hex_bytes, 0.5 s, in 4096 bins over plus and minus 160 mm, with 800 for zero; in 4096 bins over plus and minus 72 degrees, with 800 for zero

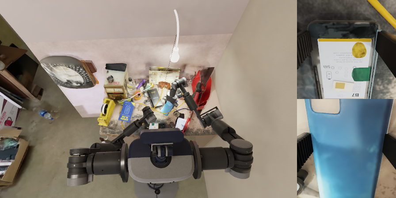R 157 1368 681, -2 100 3, 81 3 -59, 75. L -37 1358 482, 0 100 0, 4 0 100, 68. Camera 1371, -2 88 48, 100 2 0

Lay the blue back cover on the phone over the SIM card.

7FF7FD80C7C27F780217E800800800800800800226
